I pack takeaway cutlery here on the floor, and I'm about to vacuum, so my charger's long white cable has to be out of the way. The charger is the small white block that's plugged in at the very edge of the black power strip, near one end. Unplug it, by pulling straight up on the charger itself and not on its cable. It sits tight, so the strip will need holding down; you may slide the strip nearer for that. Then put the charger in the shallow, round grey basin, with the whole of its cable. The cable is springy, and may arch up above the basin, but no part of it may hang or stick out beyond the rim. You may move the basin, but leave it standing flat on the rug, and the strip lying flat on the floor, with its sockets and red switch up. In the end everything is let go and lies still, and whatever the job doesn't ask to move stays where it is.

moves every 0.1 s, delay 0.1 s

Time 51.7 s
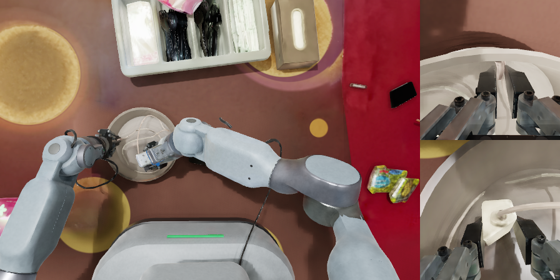C587 R455727235442577473458501591029e569619226 L434728257512598514500486599010e406623163

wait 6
R500500500500500500514 L501500500500500500514
R500500500500500500505
hold
L500500500500500500494
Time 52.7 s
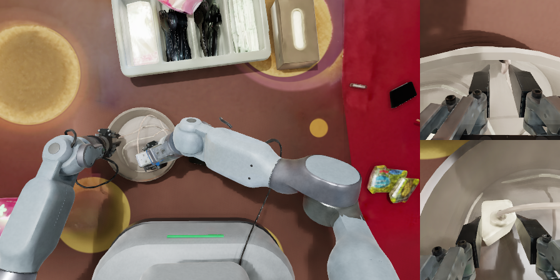C587 R455726235442577473458501591035e568619226 L434728258512598514500486599020e406623163

L500500500500500500491
L500500500500500500493
hold
hold
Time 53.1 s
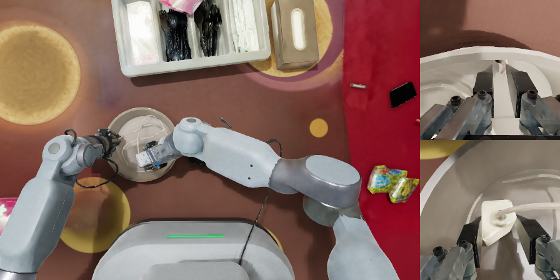C587 R455726235442577473458501591034e568619226 L434728258512598514500485599014e406623163

hold
hold
R500500500500500500512 L500500499500500500511
R500500500500500500512 L500499499500500500511
R501498501500500500509 L500497499500500500508
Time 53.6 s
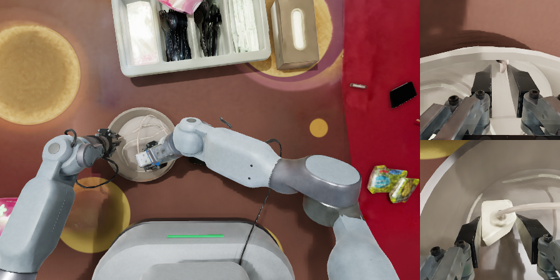C587 R455726235442577473458501591040e569619226 L434728258512598514500485599019e406623163

R502497501 L499495499
R507492504 L498489499
R511487506 L498483498
R514481509 L498474498
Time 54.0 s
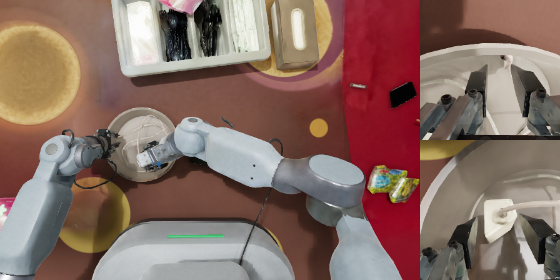C587 R456725235442577472458501591045e571618226 L434725257512598514500486599024e405622162

R515476508 L498469498
R517470509 L498461498
R517465510 L498457497
R517458511 L498449498
